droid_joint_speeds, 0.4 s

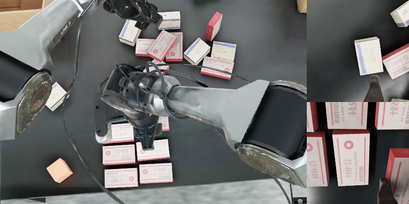R joints 60 125 -85 -7 60 -30, 213 27 59, 3 -15 -99, 100 5 2, 37. L joints -27 128 -104 -1 60 5, 422 52 114, 13 -9 -99, -56 -83 0, 52. Camera -3 -1 853, 31 3 -95, -3 -100 -4

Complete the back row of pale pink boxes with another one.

[0.00, -0.02, 0.03, -0.01, -0.02, 0.01, 0.69, 0.00, 0.02, -0.02, 0.00, 0.02, 0.00, 0.49]
